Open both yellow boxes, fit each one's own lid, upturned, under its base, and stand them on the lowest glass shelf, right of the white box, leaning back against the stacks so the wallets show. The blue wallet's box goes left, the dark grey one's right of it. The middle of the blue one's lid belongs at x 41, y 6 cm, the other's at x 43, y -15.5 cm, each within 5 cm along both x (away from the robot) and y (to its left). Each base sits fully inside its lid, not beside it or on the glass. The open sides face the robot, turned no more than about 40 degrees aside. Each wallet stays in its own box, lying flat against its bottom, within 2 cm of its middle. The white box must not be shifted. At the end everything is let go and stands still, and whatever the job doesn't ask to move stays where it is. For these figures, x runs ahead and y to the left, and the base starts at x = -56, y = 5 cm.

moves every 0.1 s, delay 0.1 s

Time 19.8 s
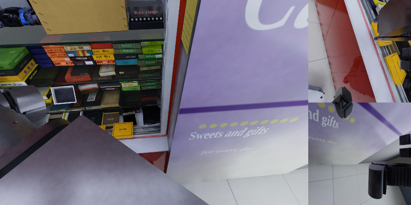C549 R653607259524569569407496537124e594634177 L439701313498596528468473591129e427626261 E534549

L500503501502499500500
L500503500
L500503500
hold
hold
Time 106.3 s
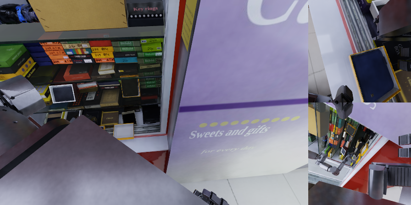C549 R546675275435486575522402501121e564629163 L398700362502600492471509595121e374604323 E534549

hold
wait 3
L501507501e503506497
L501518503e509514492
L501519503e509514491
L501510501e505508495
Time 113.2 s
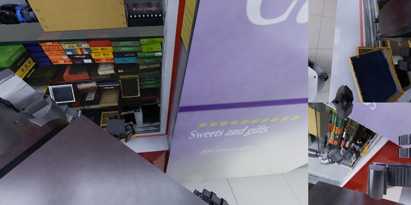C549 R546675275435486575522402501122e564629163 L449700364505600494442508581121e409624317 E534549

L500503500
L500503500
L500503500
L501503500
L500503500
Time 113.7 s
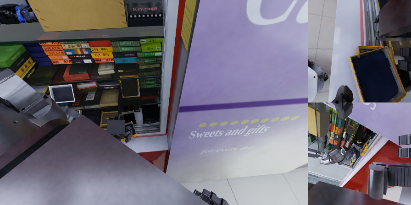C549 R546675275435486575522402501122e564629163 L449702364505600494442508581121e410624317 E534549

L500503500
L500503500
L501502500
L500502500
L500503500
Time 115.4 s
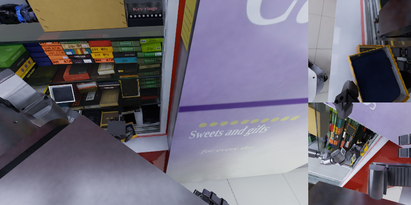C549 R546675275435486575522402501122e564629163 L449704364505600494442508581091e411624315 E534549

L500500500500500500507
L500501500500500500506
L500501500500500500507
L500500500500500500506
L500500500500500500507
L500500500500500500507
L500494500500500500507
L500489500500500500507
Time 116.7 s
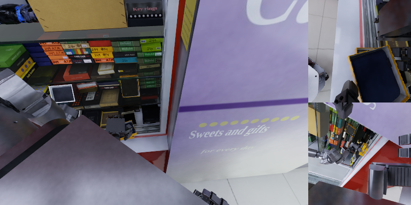C549 R546675275435486575522402501122e564629163 L449697363505600493442508581091e408623318 E534549

L500500500500500500507
L499500500500500500507
L500501500500500500507
L500501500500500500507
L500500500500500500507
L500500500500500500506
L500500500500500500507
L499500503500502499506e495498503
L497500509499508496506e481492511
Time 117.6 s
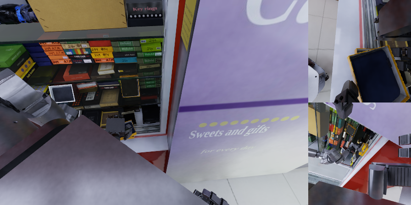C549 R546675275435486575522402501122e564629163 L449697364506600493443509581091e404621320 E534549

L494499512498513493507e467483519
L491499509496515493507e462477521
L490498503495514495507e466476519
L491498500496509497507e478483512
L494499501498503499507e490492505
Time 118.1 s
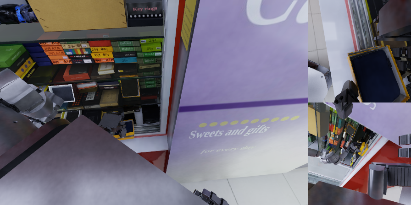C549 R546675275435486575522402501122e564629163 L446696367514598485463519591091e392614327 E534549

L498500500499500500507
L500501500500500500506
L500501500500500500507
L500500500500500500507
L500500500500500500507
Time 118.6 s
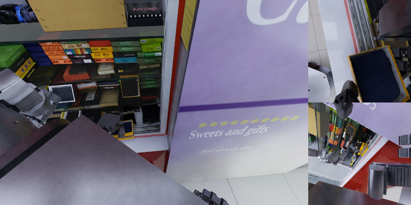C549 R546675275435486575522402501122e564629163 L445696367514598483465521591091e390612328 E534549

L500500500500500500507
L500505501500500500507
L500510502501500500507
L500510501501500500507
L500509500500500500507
L501508501500500500507
L501507501501500500507
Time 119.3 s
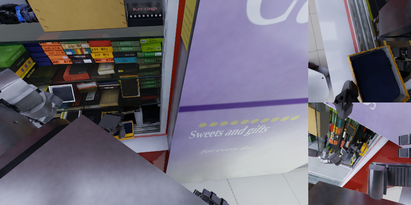C549 R546675275435486575522402501122e564629163 L445700368514598484465520591091e392614327 E534549

L500507501501500500506
L498504502500500500506
L497501503500500500507
L496500503500500500507
L497500503500500500507
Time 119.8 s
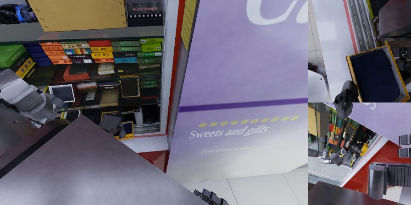C549 R546675275435486575522402501122e564629163 L444702369514598485465519592091e392614326 E534549

L497500503500500500507
L497500502500500500506
L497501503500500500506
L499502501501500501507
L501502500502500503507
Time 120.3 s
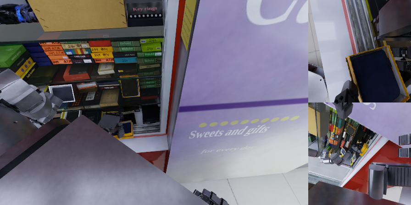C549 R546675275435486575522402501122e564629163 L443703370513598485465519592091e392614326 E534549

L501502499502500503507
L501502499502500502507
L501503500502500502507
L501503500502500503506
L501502500503500503507
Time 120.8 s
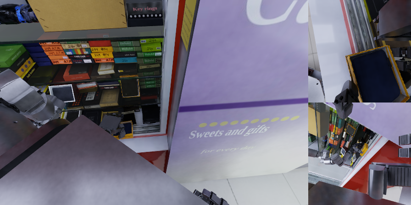C549 R546675275435486575522402501122e564629163 L443704370509599489464514592091e394616324 E534549

L501502499503500502507
L501503499502500502507
L501503499502499503506
L501502499502499503507
L501502500502500502507
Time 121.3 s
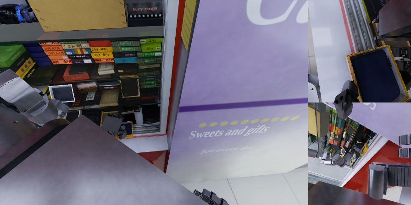C549 R546675275435486575522402501122e564629163 L444705370504600494463507593091e398619322 E534549

L500501500501500501506
L500500500500500500507
L500501500500500500507
L500501500500500500506
L500500500500500500506
L500500500500500500507
L500500500500500500540
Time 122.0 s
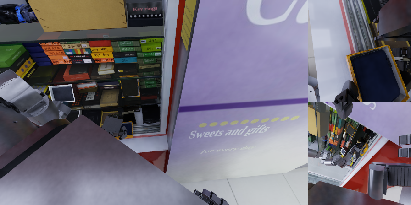C549 R546675275435486575522402501122e564629163 L444705370502600495463506593091e399620321 E534549

L500500500500500500540
L500500500500500500519
L500501500500500500508
hold
hold
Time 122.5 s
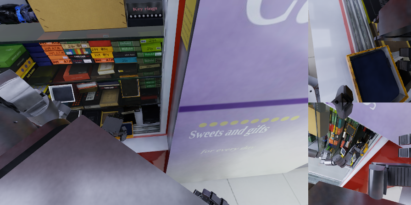C549 R546675275435486575522402501122e564629163 L444705370502600495463506593120e400620321 E534549

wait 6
L503500500500500504500
L504501500499500507500
L505502499498500506500
L505501499498500505500
L505501500499500505500
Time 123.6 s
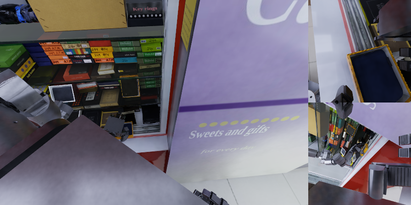C549 R546675275435486575522402501122e564629163 L445706369492599493462504593120e402620321 E534549

L504501500499500504500
L503501499499500504500
L503501500499500504500
L503501500499500503500
L502501500499500503500
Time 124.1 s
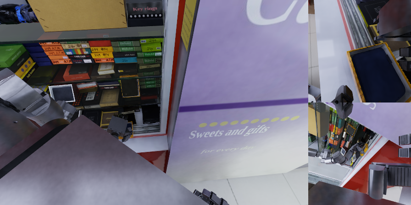C549 R546675275435486575522402501122e564629163 L447706369485598491462502593121e405621322 E534549

L502501499
L502501499499500503500
L502501500499500504500
L503501500499500503500
L503501500499500503500
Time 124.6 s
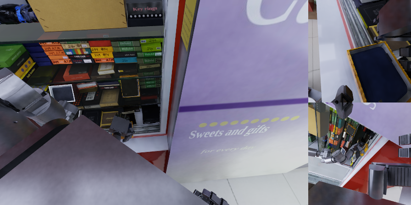C549 R546675275435486575522402501122e564629163 L448706369479597489462502593121e407621322 E534549

L503501500499500503500
L503501500499500504500
L502501500499500504500
L502501499
hold
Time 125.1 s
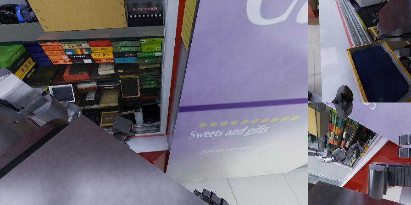C549 R546675275435486575522402501122e564629163 L449707369473595488462501593121e410622322 E534549

hold
hold
hold
L500500500500500500462
L500500501500500500462
L500500501500500500505
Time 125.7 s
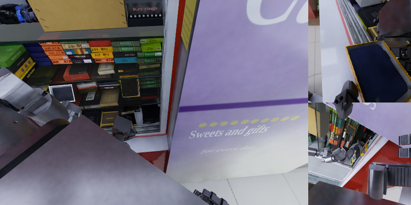C549 R546675275435486575522402501122e564629163 L449707369473595488462501593093e410622322 E534549

L500500500500500500505
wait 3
L500501500500500500505
L500501500500500500505
L500500500500500500505
L500494500
L500488500
L500487500500500500505
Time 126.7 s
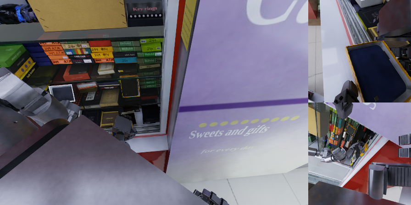C549 R546675275435486575522402501122e564629163 L449705369473595487462501592093e409621322 E534549

L500487500500500500505
L499487501
L499488501
L500493500500500500505
L500499500500500500505
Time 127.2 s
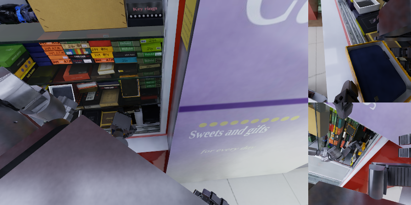C549 R546675275435486575522402501122e564629163 L449698369473595487462501592093e406619325 E534549

L500500500500500500505
hold
L499499495501501502505e500502497
L496493481504504505500e498505490
L495485464506508507500e494508482
L493478451507509508505e492510475
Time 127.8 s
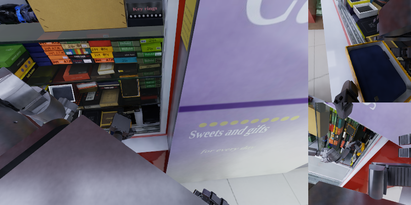C549 R546675275435486575522402501122e564629163 L448695363467594493466495594093e405620323 E534549

L491471444508508507500e491510471
L490467443508506505505e491509470
L489468446505504502500e491507472
L490473458503502500500e492504478
L492484474e495502486
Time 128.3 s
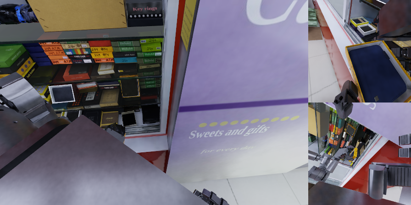C549 R546675275435486575522402501122e564629163 L443678333458590509479480596093e401624309 E534549

L496495491500500500505e499501495
L500500499500500500505
hold
L500500500500500500505
L500500500500500500505
L500500500500500500505
L498499504502501500505e498500501
L495496513505504502505e492497506
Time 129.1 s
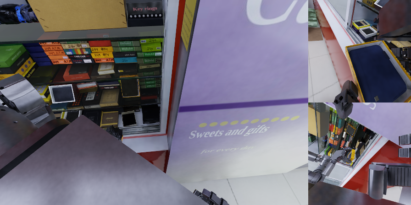C549 R546675275435486575522402501122e564629163 L442676331458590510479479596093e398624308 E534549

L492492525508507504505e485492513
L489488536512511506505e477487519
L486482544515515508505e471481524
L485477547516518510500e467475528
L485472547518521514505e466468529
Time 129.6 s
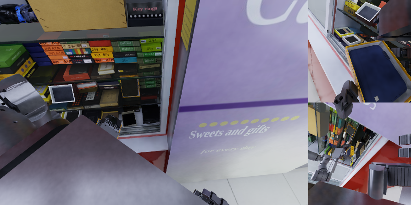C549 R546675275435486575522402501122e564629163 L436668351454579541505457590093e387615317 E534549

L484469545518523517505e465461530
L485469540517524519505e467456529
L485470534517524522505e470451526
L484473527516524524505e474448523
L483476522514523525500e478447519
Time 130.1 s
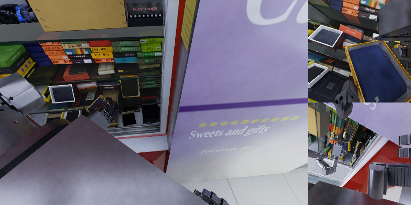C549 R546675275435486575522402501122e564629163 L428652370459542581560445559093e371592331 E534549

L482480517512520525500e483447515
L481484513510518524500e487451511
L480487511508515522500e491456508
L482491507506511518505e495465505
L486494505505508513500e497475503
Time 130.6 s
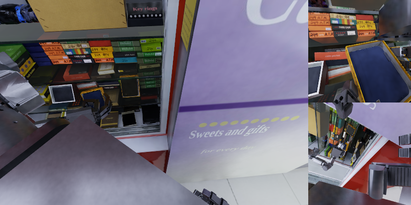C549 R546675275435486575522402501122e564629163 L418644377475513596592470527093e364569337 E534549

L491497503503505508505e499486501
L497499501501502503500e500495500
L499500500500500501505
hold
L500500500500500500505
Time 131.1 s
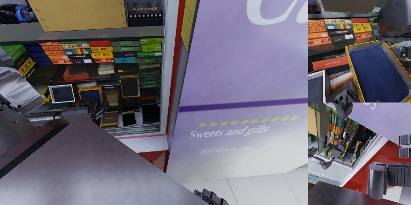C549 R546675275435486575522402501122e564629163 L416643377479509597595477523093e363564337 E534549

hold
L500501506e500502500
L499504522501501500500e501506500
L498505538502501500505e502509501
L497503546e503510501
L495500545e503509501
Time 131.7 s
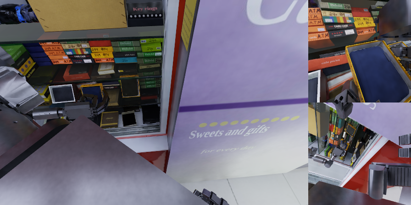C549 R546675275435486575522402501122e564629163 L414645391479509597595477522093e364565337 E534549

L496499530501499500505e502506501
L499499511e501502500
L500500502
hold
hold
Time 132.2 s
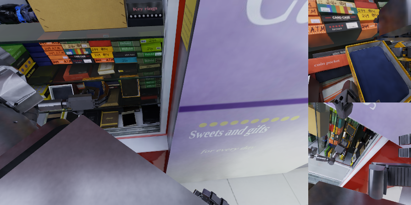C549 R546675275435486575522402501122e564629163 L413644399478508597594476523093e365568338 E534549

hold
L500502501500500500505
L500503502500500500505
L500503503500500500505
L500503503500500500505
L500502502500500500505
L500502501500500500505
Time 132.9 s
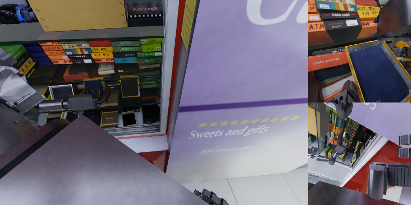C549 R546675275435486575522402501122e564629163 L413646401478508597594477523093e365569338 E534549

L500503501500500500505
L500503501
L500502502
L500502502500500500505
L500502501501500500505
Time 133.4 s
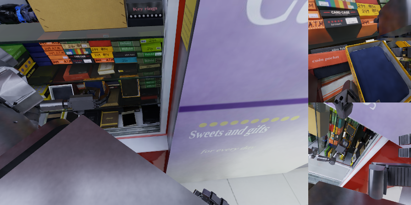C549 R546675275435486575522402501122e564629163 L413647401478508597594477523093e365571338 E534549

L500502501
L500502501500500500505
L500502501500500500505
L500502502
L500502502500500500505
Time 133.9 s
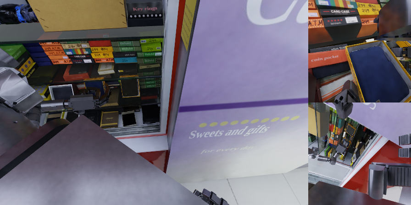C549 R546675275435486575522402501122e564629163 L413648402478507597594476523093e365572338 E534549

hold
L500501500500500500505
L500501500499500500505
L500501500499500500505
L500501500500500500505
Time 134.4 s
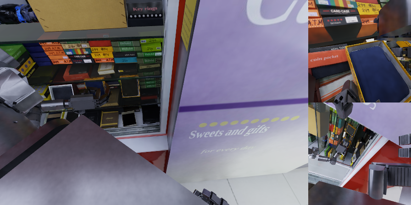C549 R546675275435486575522402501122e564629163 L413648403478507597594476523093e366572338 E534549

L500501500500500500505
hold
L500500500500500500540
L500500499500500500540
L500501500500500500517
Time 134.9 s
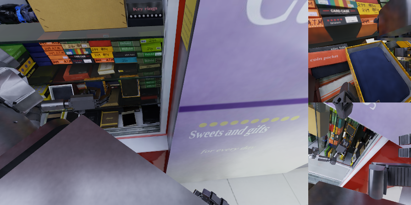C549 R546675275435486575522402501122e564629163 L413648403478507597594476523116e366572338 E534549

L500501500500500500506
hold
hold
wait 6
L501501494e499498500
L504502477500501500500e497496499
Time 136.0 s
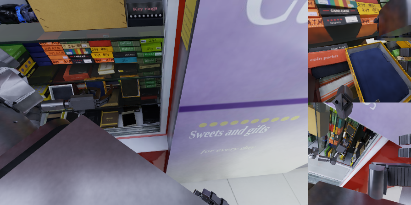C549 R546675275435486575522402501122e564629163 L414647402478507597594476523120e365572337 E534549

L506502459e496493497
L505500450e495492497
L504498449e496492498
L502496458e497494499
L499497475499499500500e498496499
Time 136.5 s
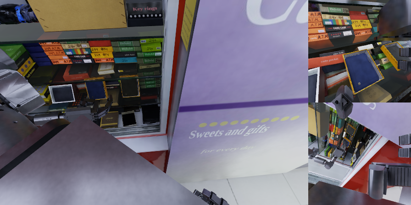C549 R546675275435486575522402501122e564629163 L417647378480507598595476521121e364569337 E534549

L499500490e499498500
hold
hold
hold
hold
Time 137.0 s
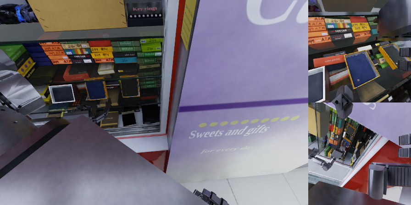C549 R546675275435486575522402501122e564629163 L416647375479507598595476522121e363568336 E534549

hold
hold
hold
hold
hold
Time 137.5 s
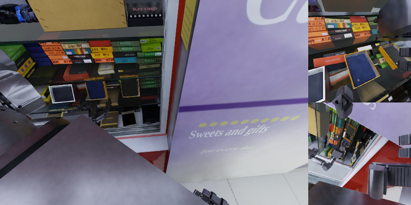C549 R546675275435486575522402501122e564629163 L416647375479507598595476522121e363568336 E534549

hold
hold
hold
hold
hold
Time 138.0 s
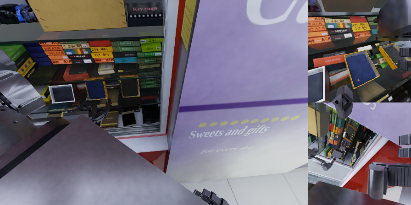C549 R546675275435486575522402501122e564629163 L416647375479507598595476522121e363568336 E534549

done
